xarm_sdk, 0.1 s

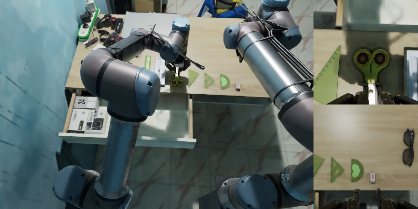R 550 -348 211, 0 -1 -100, -3 -100 1, 31. L 603 -57 16, -10 0 -99, -2 100 0, 14. Camera -84 -6 997, 45 4 -89, 5 -100 -2
right.set_servo_cartesian([550.2, -347.7, 211.4, 179.6, 0.1, -1.5])
right.set_gripper_position(301)
left.set_servo_cartesian([603.2, -57.1, 16.0, 179.9, -5.8, -178.7])
left.set_gripper_position(132)

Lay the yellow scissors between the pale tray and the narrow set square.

right.set_servo_cartesian([550.1, -347.8, 211.2, 179.6, 0.1, -1.5])
right.set_gripper_position(298)
left.set_servo_cartesian([603.2, -57.1, 19.8, 179.9, -5.8, -178.7])
left.set_gripper_position(261)
